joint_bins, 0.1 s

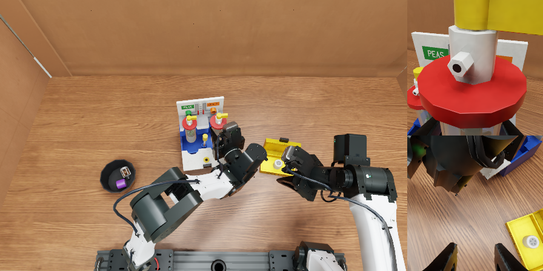R joints -5 61 61 -72 -37 -60, 213 -168 241, 31 58 -75, 87 -49 -2, 32. L joints -53 114 61 28 -76 -22, 391 11 181, 90 42 -11, 41 -91 -3, 38. Camera -18 47 923, 46 1 -89, 1 -100 -1

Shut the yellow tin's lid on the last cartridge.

128 128 128 128 128 128 86 129 133 126 135 129 129 75
